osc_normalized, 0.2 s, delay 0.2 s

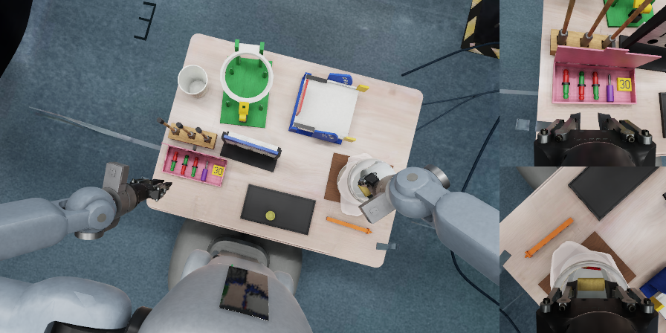R 335 -278 170, 0 0 -100, 65 76 0, 39. L 209 271 127, 26 -25 -93, 0 -97 26, 26. Camera 273 36 1138, 4 1 -100, 26 -97 0

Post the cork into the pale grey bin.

[0.001, 0.001, -0.001, -0.002, 0.004, -0.005, -0.05, 0.000, 0.000, 0.000, 0.000, 0.000, 0.000, 0.50]
